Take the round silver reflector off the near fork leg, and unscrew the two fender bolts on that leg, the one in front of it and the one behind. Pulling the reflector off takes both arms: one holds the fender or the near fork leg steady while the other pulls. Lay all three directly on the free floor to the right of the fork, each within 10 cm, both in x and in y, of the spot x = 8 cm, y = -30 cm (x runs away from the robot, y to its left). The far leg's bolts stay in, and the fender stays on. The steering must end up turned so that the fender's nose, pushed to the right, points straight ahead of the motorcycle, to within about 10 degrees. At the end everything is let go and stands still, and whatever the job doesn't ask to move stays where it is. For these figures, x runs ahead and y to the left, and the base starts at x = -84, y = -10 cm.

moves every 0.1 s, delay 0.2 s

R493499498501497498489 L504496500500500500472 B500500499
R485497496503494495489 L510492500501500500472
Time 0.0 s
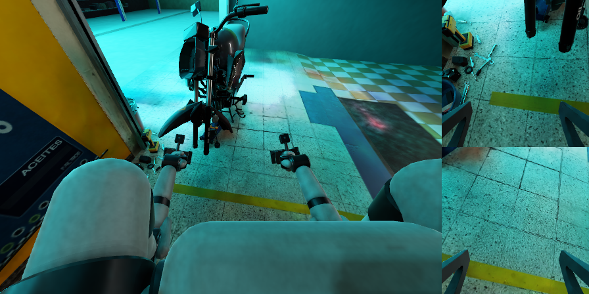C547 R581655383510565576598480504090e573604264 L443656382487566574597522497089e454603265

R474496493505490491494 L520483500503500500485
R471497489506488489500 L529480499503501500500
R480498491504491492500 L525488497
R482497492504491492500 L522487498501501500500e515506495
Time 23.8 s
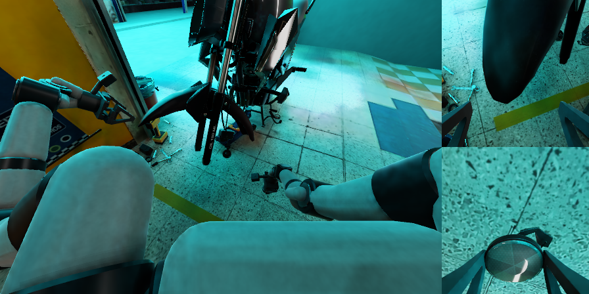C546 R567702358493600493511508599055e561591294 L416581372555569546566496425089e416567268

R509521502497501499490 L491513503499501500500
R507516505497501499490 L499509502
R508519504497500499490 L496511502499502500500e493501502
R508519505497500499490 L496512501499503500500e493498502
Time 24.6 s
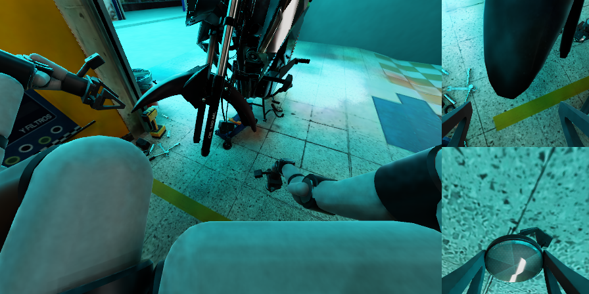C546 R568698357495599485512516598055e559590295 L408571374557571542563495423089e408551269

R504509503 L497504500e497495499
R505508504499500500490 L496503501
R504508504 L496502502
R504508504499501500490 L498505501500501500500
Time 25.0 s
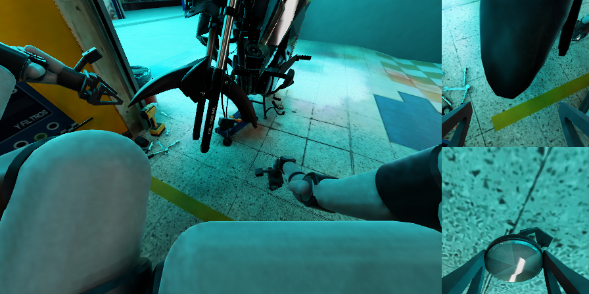C547 R570692356496598483513518598055e560585295 L408563372557571541562494422089e408542269

R502506502 L499506500e499495500
R501503502 L499504500e499493499
R501501502 L498500500
R501499502 L497497501
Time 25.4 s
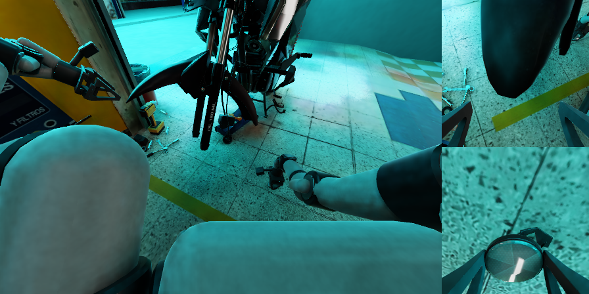C547 R572693358496598482513519597055e562587297 L411564375559571538561492421089e410541272

R501499503 L498498501
R501499503
R501500502
hold
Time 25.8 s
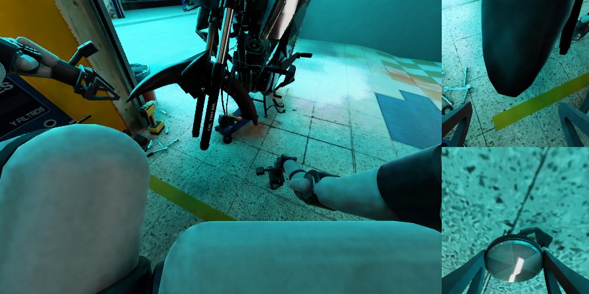C547 R572693358496598481514519597055e562586297 L410563375558571539561494421089e410540271

hold
hold
hold
hold
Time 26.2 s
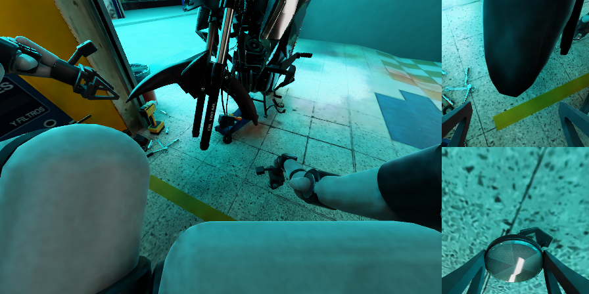C547 R573692359496598482514519597055e562586298 L410562375558571540561494421089e410540271

R503501503502500499490e502499502 L501502500
R512502509506501496490e505503498
R524502516511502493490e510510491
R530503519515503492490e514517483 L500502500
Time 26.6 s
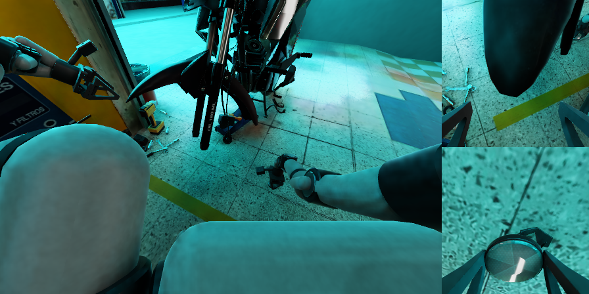C547 R574693360497599485515515598055e564586297 L410562375558571540561494421089e410540271

R529506515517502492490e516520478
R515511506517500494490e519521473
R500514498516498497490e521520470
R493516489513498498490e519517471
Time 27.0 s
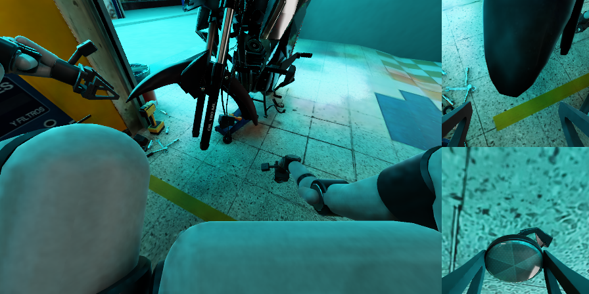C547 R583692370507599511518488598055e569591291 L410562375558571540561494421089e410540271

R486519479510498500490e517514472
R478519474507497502490e515512474
R480518472503498502490e511509479
R490513480e507506487
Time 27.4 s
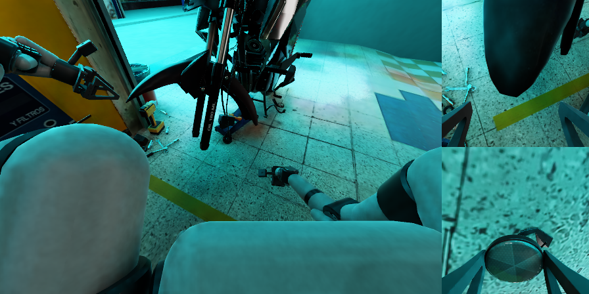C547 R576697365506596528515472595055e576596281 L410562375558571540561494421089e410540271

R497507491e503503494
R498502499
hold
hold
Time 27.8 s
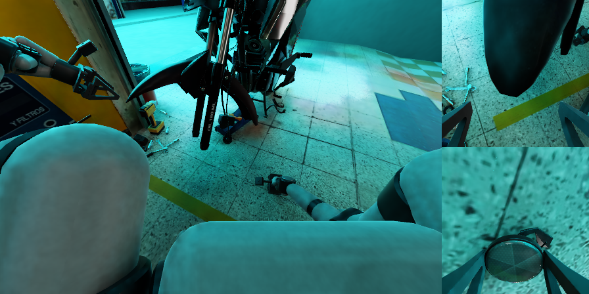C547 R574700359505596527515472595055e578598276 L410562375558571540561494421089e410540271

hold
R499501500501499500518
R499501500501499500518
R500502499500500500517
R500502499
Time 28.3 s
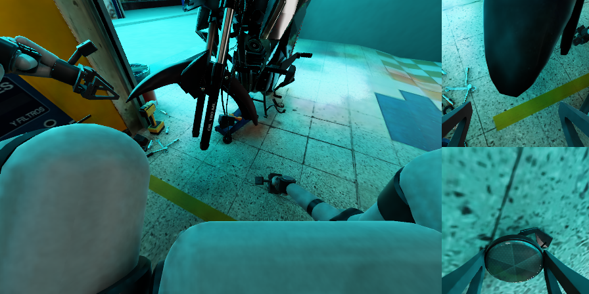C547 R574700360506596529514471594069e578598276 L410562375558571540561494421089e410540271

R499502499
R499502499
R499502499
R499490499
R499479500
R494462499504498502500
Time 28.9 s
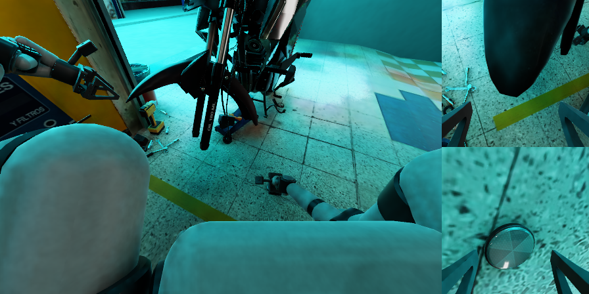C547 R573698360505596529515471595072e581597274 L410562375558571540561494421089e410540271

R492453496507498503500
R487452491508497503500
R486454490508497503500
R481453491510496504500
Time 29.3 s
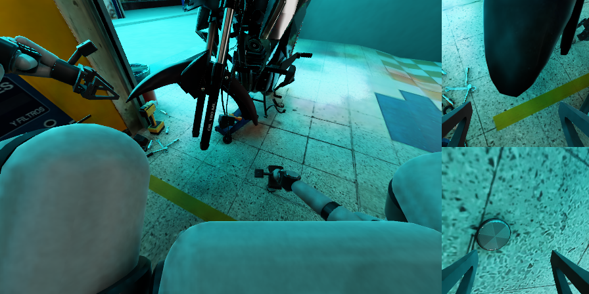C547 R568678362501592539513461591072e590595266 L410562375558571540561494421089e410540271

R480452493511496504500
R478453493511496505500
R477453494512497505500
R478451495512497505500
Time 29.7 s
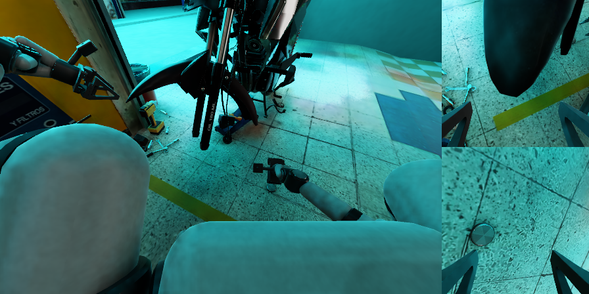C547 R559657360492585553511448585072e599592258 L410562375558571540561494421089e410540271

R478451495512496504500
R478450498513496504500
R477450499513497504500
R475451501512497504500
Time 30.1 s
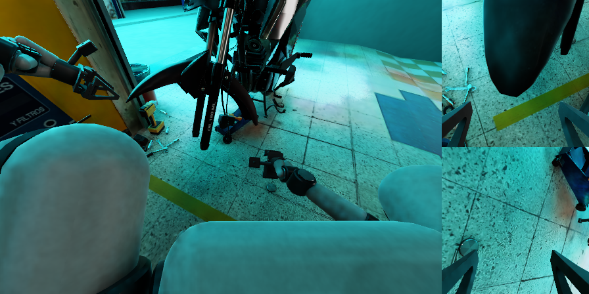C547 R548637359482574565512436576072e603589254 L410562375558571540561494421089e410540271

R472451502511497504500e502495510
R471452505510498503500e499495517
R471446510511498502500
R469447512510498502500
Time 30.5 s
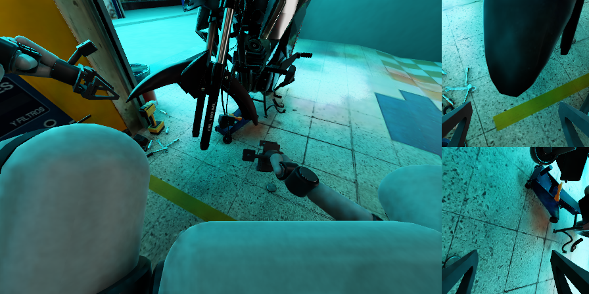C547 R536619358476563574513427567072e603588256 L410562375558571540561494421089e410540271

R463448511509498504500
R463449513509498503500
R463448514509498503500e482495538
R464450514508498503500e480491541
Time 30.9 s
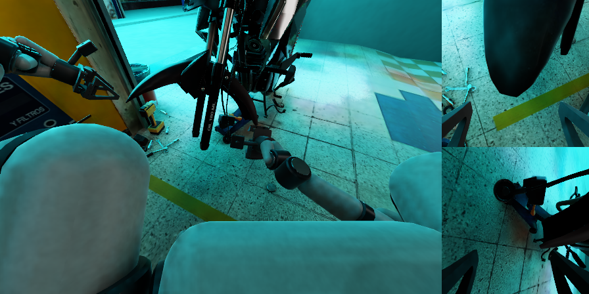C547 R523599362471554579514420559072e598587267 L410562375558571540561494421089e410540271

R463449514508498503500
R463449514508499503500
R461449513508499503500
R463454515508498502500
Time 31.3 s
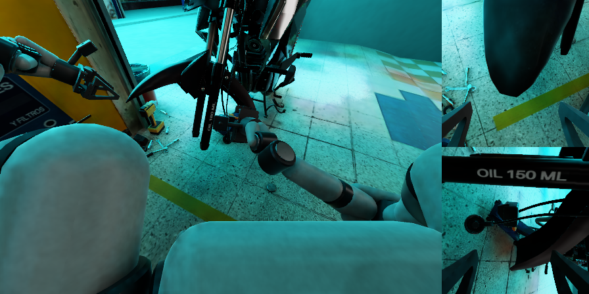C547 R508582366467545583515416552072e590584281 L410562375558571540561494421089e410540271

R464459516508498502500
R466465518507499502500
R466466518506498503500
R475478517504499502500
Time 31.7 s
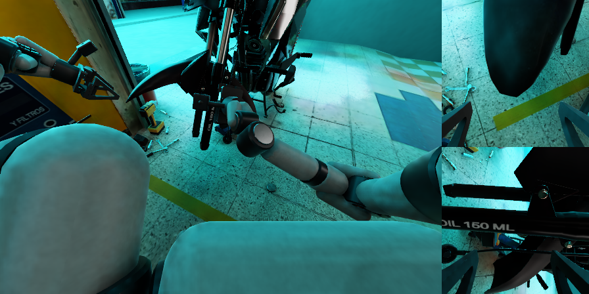C547 R494567373465537586517412545072e579581292 L410562375558571540561494421089e410540271

R485490515
R490500513
R493499511
R494498509
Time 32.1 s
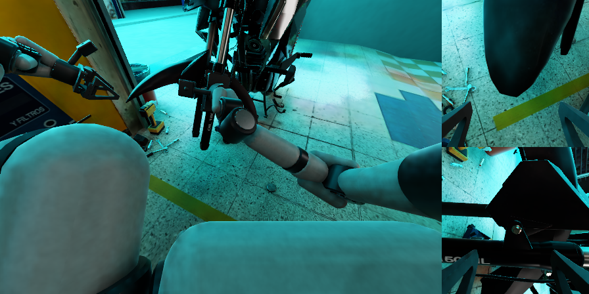C547 R487562379464534587517411542072e571579297 L410562375558571540561494421089e410540271

R495499506
R496500506
R496500507
R497501508
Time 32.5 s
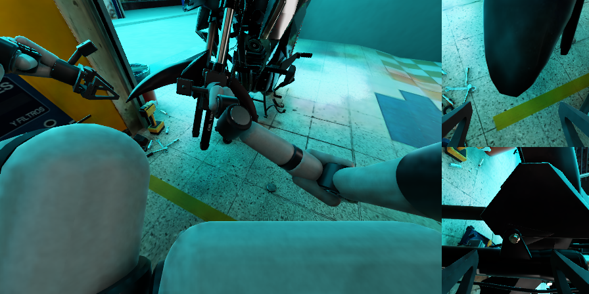C547 R486562382464534587517411542072e568579298 L410562375558571540561494421089e410540271

R497500506
R498500503
R498499501
R499499501
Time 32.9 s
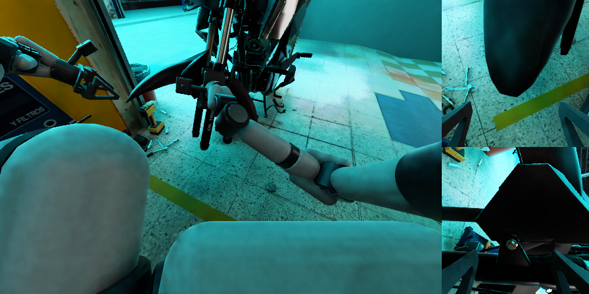C547 R485562384464534587517411542072e567579299 L410562375558571540561494421089e410540271

hold
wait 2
R499502503501499501460
R498505505501499501460
R499508506500500500461
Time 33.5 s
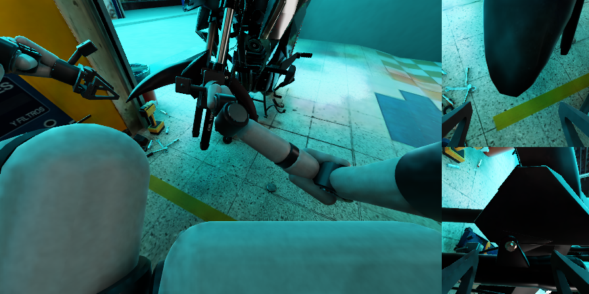C547 R484561384463532587517410541058e567579298 L410562375558571540561494421089e410540271

R499507504499500500481
R498503504
R498502505
R498503503
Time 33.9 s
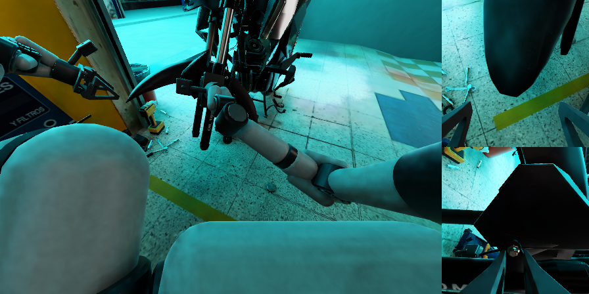C547 R484564386463533587518411541017e566580298 L410562375558571540561494421089e410540271

R499501501
hold
hold
hold
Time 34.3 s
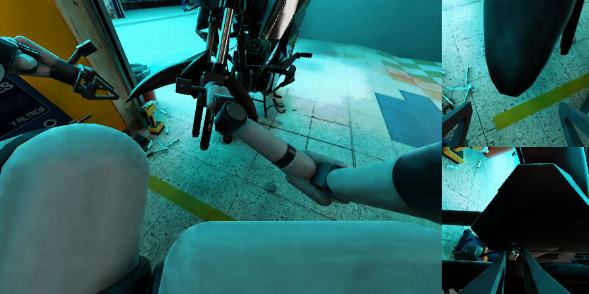C547 R484564387463533587518411541017e565580298 L410562375558571540561494421089e410540271

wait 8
R500502500500500500483
R500502500500500500483
R501501501501501500493
R501501501501501500494
R501501501501501500494
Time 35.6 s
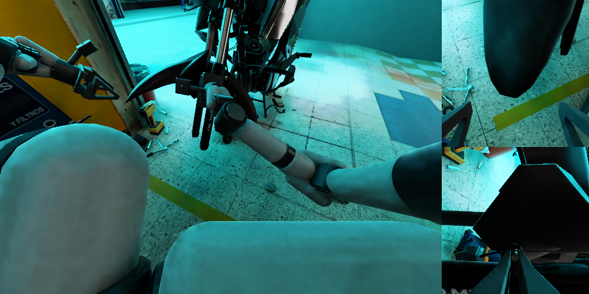C547 R483564387462533587518411542008e565580298 L410562375558571540561494421089e410540271

R501501501507495484494
R502501501514489468494
R502499501520483455494
R504500502522483451494
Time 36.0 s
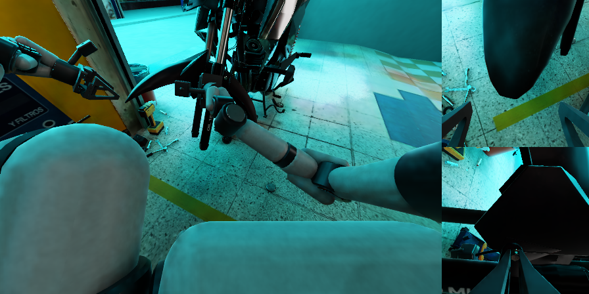C547 R483564386462533587497406534008e569574300 L410562375558571540561494421089e410540271

R505500502522484451494
R505499502521484454494
R505498501516488466494
R500500500500500500494 B500500500
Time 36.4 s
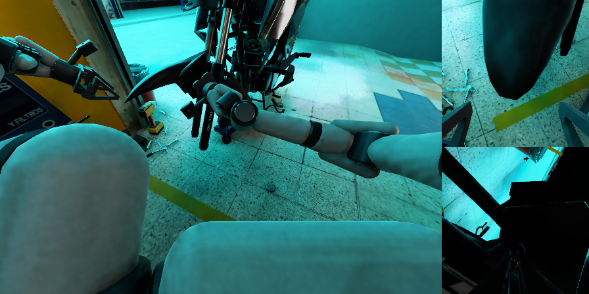C547 R483564386462533587440420504008e580557304 L410562375558571540561494421089e410540271

R500500500500500500494
R501503501
R500501500503498495494
R502501501
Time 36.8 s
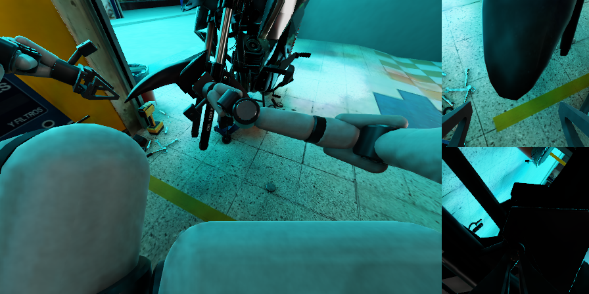C547 R483564386462533586435424500008e581553304 L410562375558571540561494421089e410540271

R502501500
R502502500
R502501500
R502501500
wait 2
R501501500504497492494
R501501499507495485494
R502500499509494482494
R503500499509494482494
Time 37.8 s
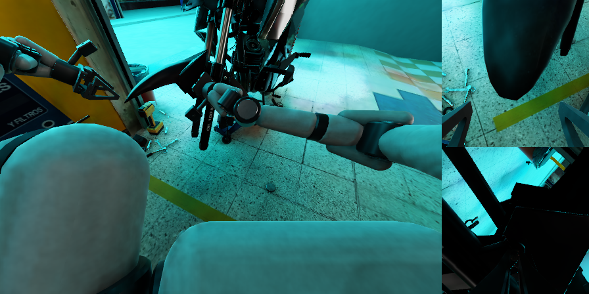C547 R483564386462533586428431494008e582550304 L410562375558571540561494421089e410540271

R503500498508494482494
R503500498508494483494
R503500498505496490494
R502500499503499496494
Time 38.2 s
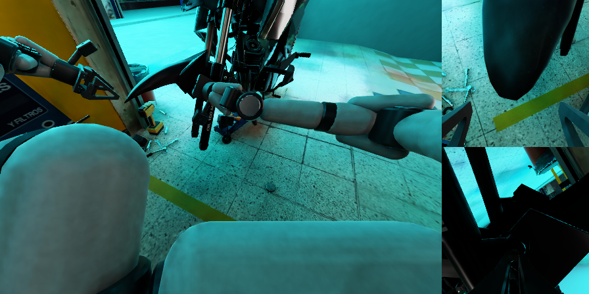C547 R483564386462533586415451481008e583543305 L410562375558571540561494421089e410540271

hold
hold
hold
hold
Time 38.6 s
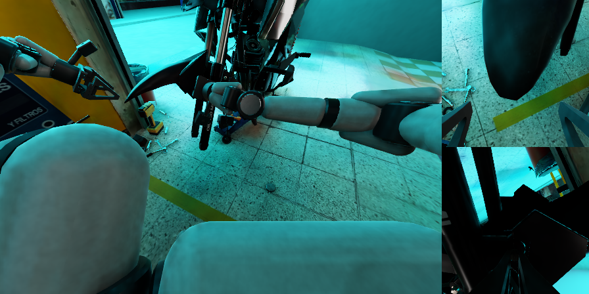C547 R483564386462533586414454480008e583541305 L410562375558571540561494421089e410540271

hold
R504498491
R507495484
R517502480498503501494
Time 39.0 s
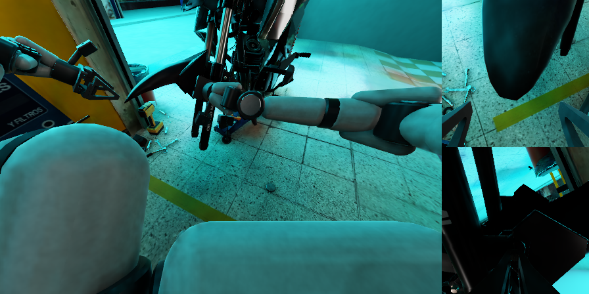C547 R483564385462532587414454479008e584540304 L410562375558571540561494421089e410540271

R526510480496506503494
R525512488496506502494
R526518491495507502494
R528521490494509503494
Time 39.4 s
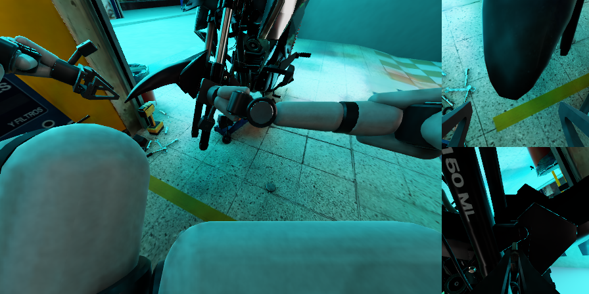C547 R490564376464534587414452484008e590539300 L410562375558571540561494421089e410540271

R528524489494509503494
R528526492493509503494
R529525493493510504494
R530529493493511504494
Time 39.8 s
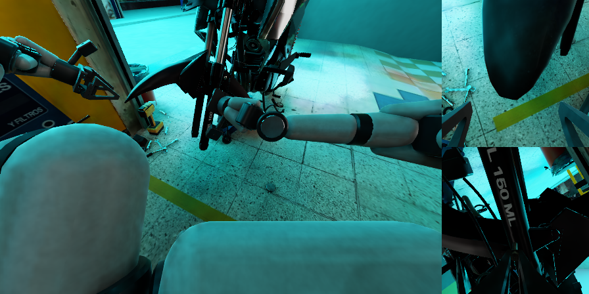C547 R499571372473539588415447497008e595542296 L410562375558571540561494421089e410540271

R522523495495508503494
R521522494494507503494
R525523493494509504494
R530530492492510504494
